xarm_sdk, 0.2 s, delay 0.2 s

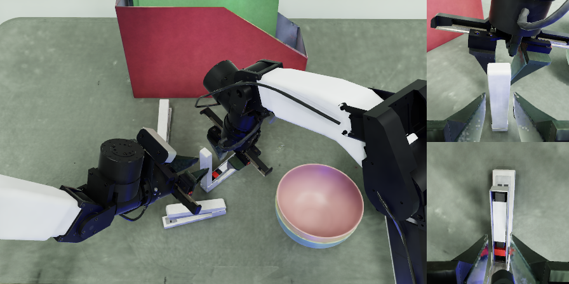R 351 -20 43, 9 18 -98, -72 -66 -19, 19. L 307 31 88, 61 -68 -42, -74 -67 0, 27. Camera -111 -6 691, 62 1 -78, 2 -100 0
right.set_servo_cartesian([351.2, -20.1, 43.4, -169.3, 3.9, -46.7])
right.set_gripper_position(184)
left.set_servo_cartesian([306.9, 31.3, 87.8, -179.9, -65.2, -48.2])
left.set_gripper_position(257)

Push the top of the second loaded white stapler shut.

right.set_servo_cartesian([350.7, -20.4, 61.1, -169.2, 4.0, -46.9])
right.set_gripper_position(174)
left.set_servo_cartesian([306.7, 31.5, 87.8, -179.8, -65.3, -48.4])
left.set_gripper_position(246)
